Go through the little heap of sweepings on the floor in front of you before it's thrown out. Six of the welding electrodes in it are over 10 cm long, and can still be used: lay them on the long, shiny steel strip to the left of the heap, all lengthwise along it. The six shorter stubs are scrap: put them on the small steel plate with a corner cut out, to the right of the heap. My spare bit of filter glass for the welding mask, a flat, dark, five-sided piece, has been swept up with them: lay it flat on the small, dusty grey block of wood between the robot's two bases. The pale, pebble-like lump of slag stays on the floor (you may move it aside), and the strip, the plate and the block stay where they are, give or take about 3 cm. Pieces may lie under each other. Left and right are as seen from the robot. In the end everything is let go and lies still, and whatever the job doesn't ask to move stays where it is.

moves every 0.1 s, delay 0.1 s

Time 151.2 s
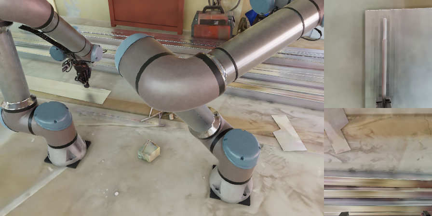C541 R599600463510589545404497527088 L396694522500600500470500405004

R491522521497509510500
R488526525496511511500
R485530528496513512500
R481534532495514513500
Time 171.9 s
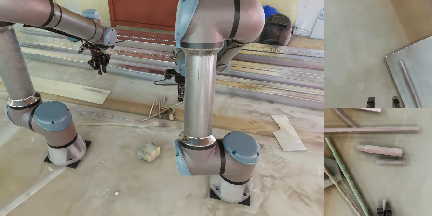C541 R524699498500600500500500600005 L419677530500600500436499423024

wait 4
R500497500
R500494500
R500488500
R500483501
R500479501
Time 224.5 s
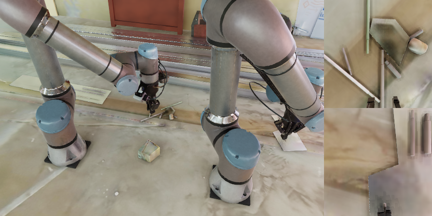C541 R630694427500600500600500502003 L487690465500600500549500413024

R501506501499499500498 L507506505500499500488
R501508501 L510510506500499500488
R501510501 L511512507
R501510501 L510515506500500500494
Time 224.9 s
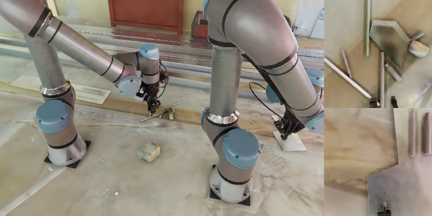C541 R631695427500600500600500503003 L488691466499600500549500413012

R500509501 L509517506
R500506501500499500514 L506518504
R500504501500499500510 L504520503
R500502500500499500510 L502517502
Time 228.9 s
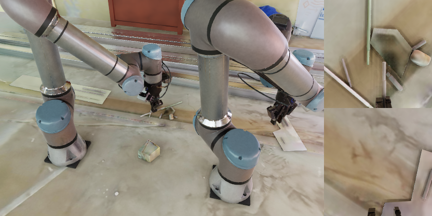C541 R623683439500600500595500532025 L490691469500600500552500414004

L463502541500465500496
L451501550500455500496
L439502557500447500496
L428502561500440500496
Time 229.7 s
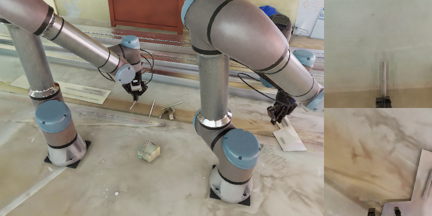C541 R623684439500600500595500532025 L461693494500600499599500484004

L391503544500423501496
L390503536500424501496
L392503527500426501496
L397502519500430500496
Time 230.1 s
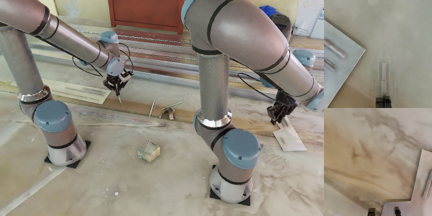C541 R623684439500600500595500532025 L435693505500600499589500546004

L404502512500435500496
L414502507500442500496
L426502502500450500496
L440501500500460500496
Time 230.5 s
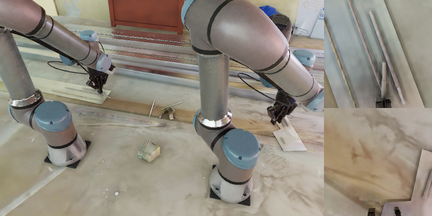C541 R623684439500600500595500532025 L413694509500600499553500585004

L457501498500471500496
L472501498500481500496
L484500499500489500496
L491500499500494500496
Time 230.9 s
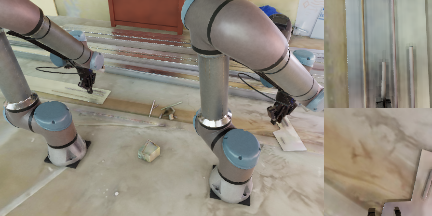C541 R623684439500600500595500532025 L403694508500600500532500595004

L496500499
L498500499
hold
hold
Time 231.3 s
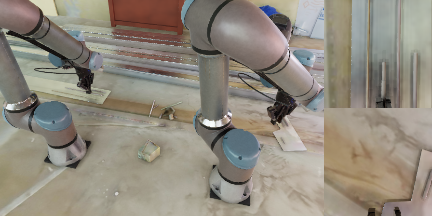C541 R623684439500600500595500532025 L402694508500600500529500596004

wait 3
R498500503500498500500
R494500510500492500500
R486501520500484500500
R476501533500474500500
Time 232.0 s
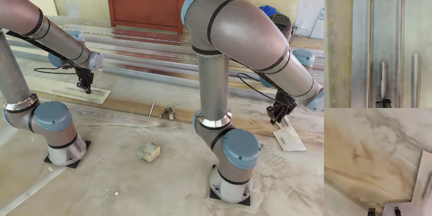C541 R622684440500600500593500536025 L402694508500600500529500596004

R465501546500463500500
R451501557500453500500
R437501565500443500500
R422502571500435500500
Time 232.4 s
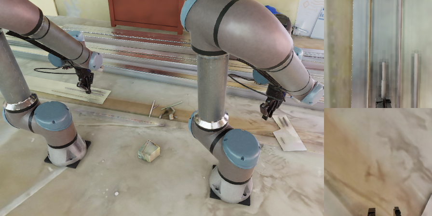C541 R613684452500600499577500564025 L402694508500600500529500596004

R407503573500429500500
R392504571500424500500
R413503553500441500500
R404504548500439500500
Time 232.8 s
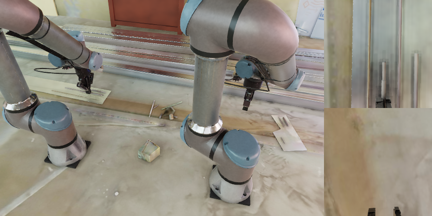C541 R591685469500600499529501596025 L402694508500600500529500596004

R394504542500436500500
R378506538500430500500
R401505528500444500500
R394506521500442500500
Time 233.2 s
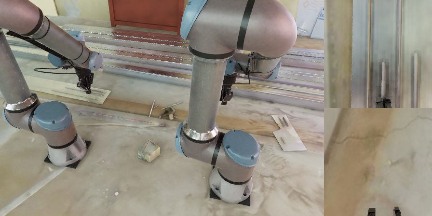C541 R566686479500600499476501597025 L402694508500600500529500596004

R390506513501441500500
R382507506501438500500
R379507499500438501500
R385507492500442500500
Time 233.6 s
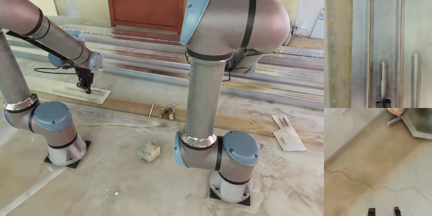C541 R540688482500600500433500574025 L402694508500600500529500596004

R398507488500448500500
R416506486500458500500
R439504488500469500500
R461503492500480500500
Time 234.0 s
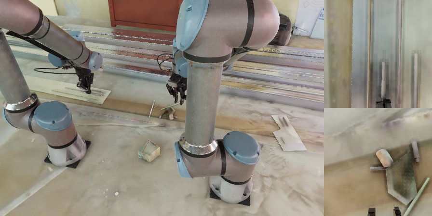C541 R516689479500600500409500541025 L402694508500600500529500596004

R478501496500489500500
R488501498500494500500
R494500500
R497500500
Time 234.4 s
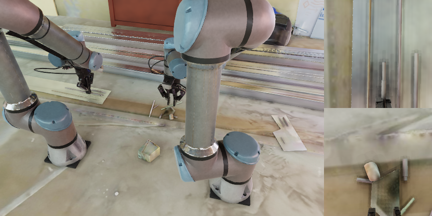C541 R511690478500600499406500533025 L402694508500600500529500596004

hold
hold
hold
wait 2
R499503496500500500527 L498503501
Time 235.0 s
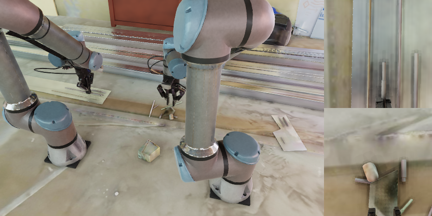C541 R510690478500600500405500532025 L402694508500600500529500596004

R497505491500500500527 L497505501
R496510488500500500527 L497508501
R496513485500500500527 L496510501
R497516488500500500519 L497510500
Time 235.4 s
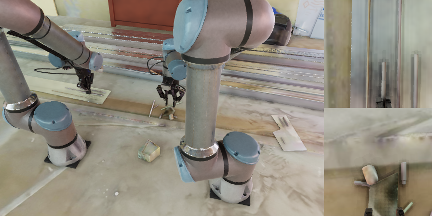C541 R509691476500600500405500532047 L402695509500600500529500596004

R498519491500501500505 L498509500
R499521494 L498507500500500500514
R500522497 L499505500500500500511
R500519498 L499503500500500500511
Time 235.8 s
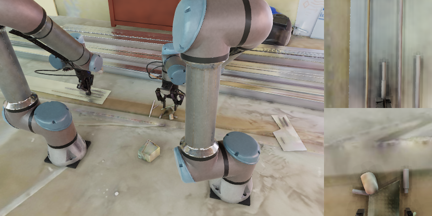C541 R509695475500600500405500532052 L402697509500600500529500596004

R500516498 L499502499500500500511
R500511498 L499498499500500500507
R500507498 L499494499
R500504499 L499489499
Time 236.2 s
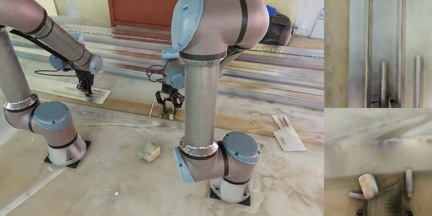C541 R509699475500600500405500532052 L401697509500600500529500596015

R500503499 L499484500
R500502499500500500482 L504483503500499500509
R500501499500500500482 L509483504500498500509
R500500499500500500482 L513484506500497500509
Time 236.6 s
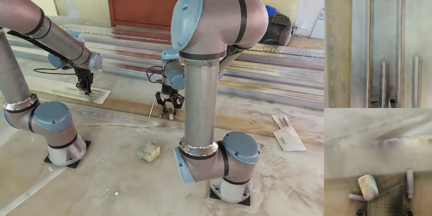C541 R509699474500600500405500533052 L402694509500600499529501596015

L516485507501497500509
R500499500500500500489 L513488506501498500505
R500499500500500500489 L513489505501498500500
R500499500500500500489 L513490505500498500500
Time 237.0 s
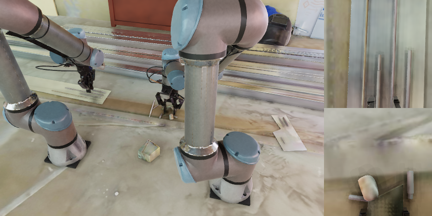C541 R509700474500600500405500533044 L405691510500600500527500596024

L512490505
R500496500 L514489505500497500500
R500493501 L516488506500496500500
R500488501 L517487506500496500500
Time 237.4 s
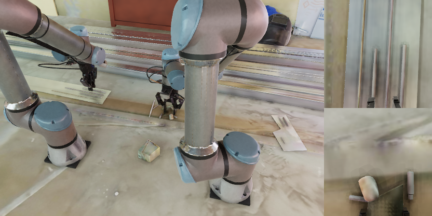C541 R509699474500600499405501533044 L408689511500600500525500597024

R500483501 L519486506500496500500
R500479502 L519486506500496500500
R500477502 L519486506500496500500
R500482502 L515489505500497500500
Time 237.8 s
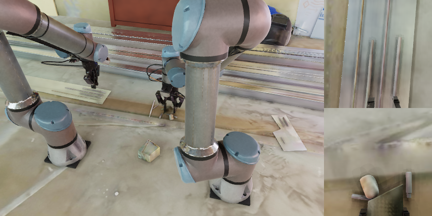C541 R509695474500600499405501533044 L412686513500600499521501598024

R500487502 L510492503
R500492502 L506495502
R500496502 L504497501
R500498502 L502498501
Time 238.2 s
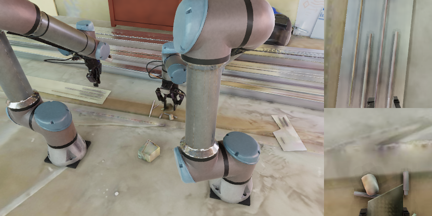C541 R509692474500600499405501533044 L415684513500600499520501598024

L501498500
L501499500
hold
hold
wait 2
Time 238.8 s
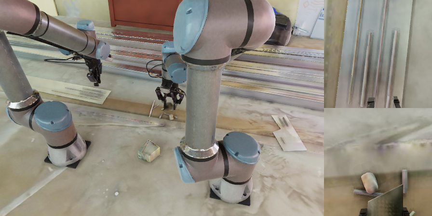C541 R509692474500600500405500533044 L415684513500600500520500598024

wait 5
R495498493
R483493476500501500490
R466486450500503500490
R451479420500505500490
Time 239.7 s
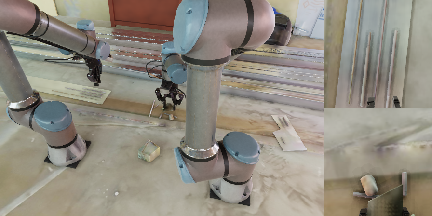C541 R507691471500600500406500533044 L415684513500600500520500598024

R443476392500507500490
R455480409500505500490
R458481396500506500490
R466483389501506500490
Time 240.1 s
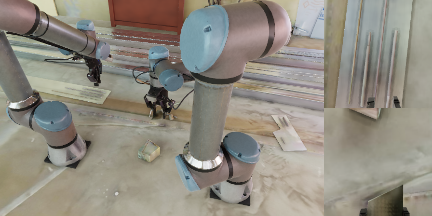C541 R494686449501600499407501538044 L415684513500600500520500598024

R473485383501507500490
R481488389501507501490
R489492411500506500490
R495495440500504500490
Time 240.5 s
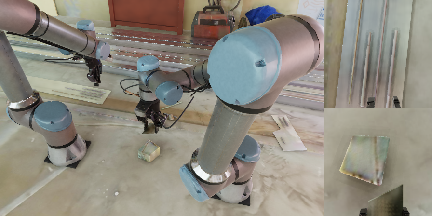C541 R487683422500600500410500543044 L415684513500600500520500598024

R498497464
R499498481
R499499490
R500499495
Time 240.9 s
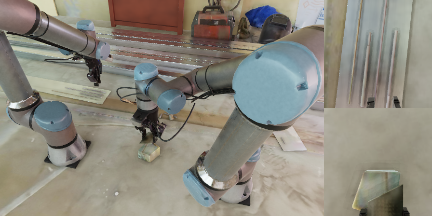C541 R487682414501600500411501545044 L415684513500600500520500598024

R500499498
hold
hold
hold
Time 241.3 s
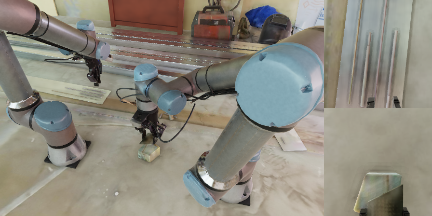C541 R487682413501600500411500545044 L415684513500600500520500598024

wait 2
R499502496
R499505491500499500490
R498507487
R498509484500498501490
R499508487
R499510489
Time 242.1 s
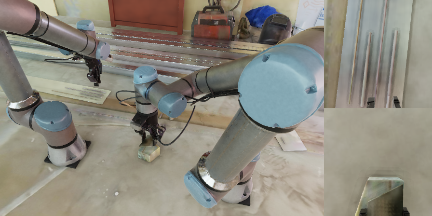C541 R487684410500600500410500544044 L415684513500600499520501598024

R499511490
R499511492
R499510494
R499509496
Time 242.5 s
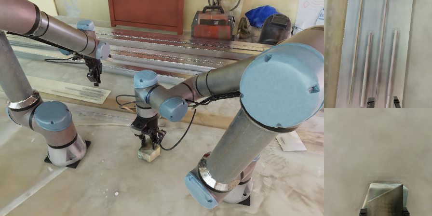C541 R486686408500600500410500543044 L415684513500600499520501598024

R500506498500500500514
R500504499500500500510
R500503499500500500510
R500502499500500500510
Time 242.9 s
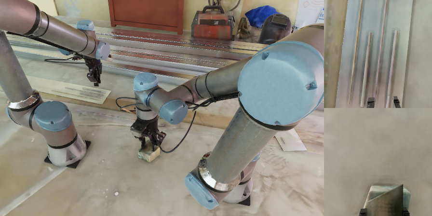C541 R486687408500600500410500543045 L415684513500600499520501598024

R500498500500500500509
R500494500
R500488500
R500484500
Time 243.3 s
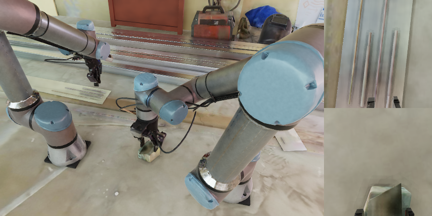C541 R487687407500600500410500543054 L415684513500600499520501598024

R499479501
R499477501
R499482501
R499487501
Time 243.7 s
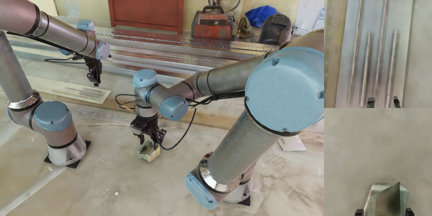C541 R487683407500600500410500543054 L415684513500600499520501598024

R499492501
R499495501
R499496501
R499498501
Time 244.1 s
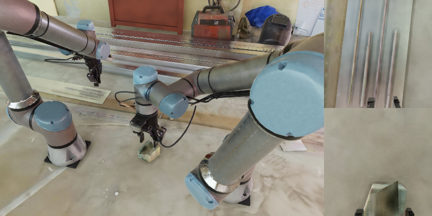C541 R486681407500600500410500543054 L415684513500600499520501598024

R500499500
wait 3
R499501508
R497501530500498499500
R497503564500496499500
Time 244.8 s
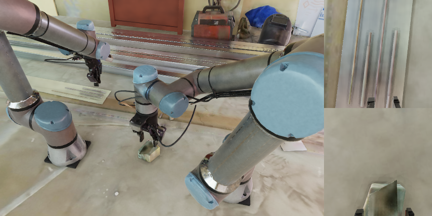C541 R486681408500600500410500543054 L415684513500600499520501598024

R500506601500494500500
R509512632500492500500
R511512611500493500500
R523517621500493500500
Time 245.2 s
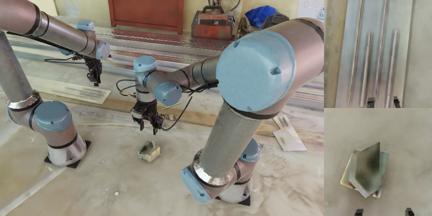C541 R486682432500600500408500538054 L415684513500600499520501598024

R534522622500493500500
R530519596500495500500
R535520591500495500500
R531518571500496500500
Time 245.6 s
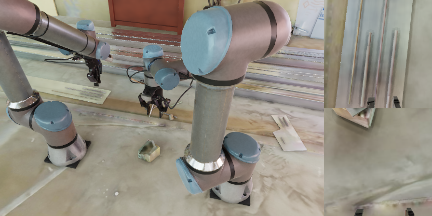C541 R493686458500600500406500533054 L415684513500600499520501598024

R524513550
R516509532
R509505517
R505503509
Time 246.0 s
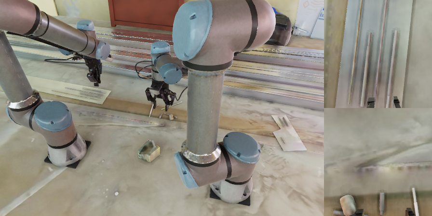C541 R498689469500600500405500531054 L415684513500600499520501598024

R503502505
R502501503
hold
hold
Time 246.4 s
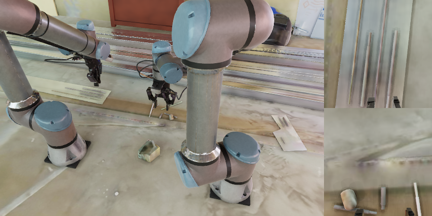C541 R499690470500600500405500531054 L415684513500600499520501598024

hold
hold
hold
R498501496500500500460
R497502493500500500460
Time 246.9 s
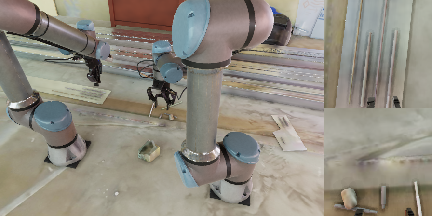C541 R499690471500600500405500531054 L415684513500600499520501598024

R496504490500500500460
R496506487
R496508487500500500467
R496509488500500500482
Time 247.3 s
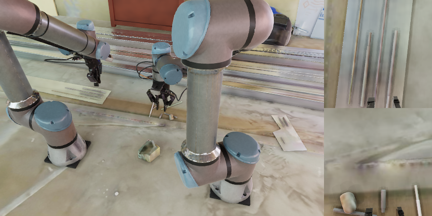C541 R498691469500600500405500531017 L415684513500600499520501598024

R497513491
R498516493
R499514495
R499515497
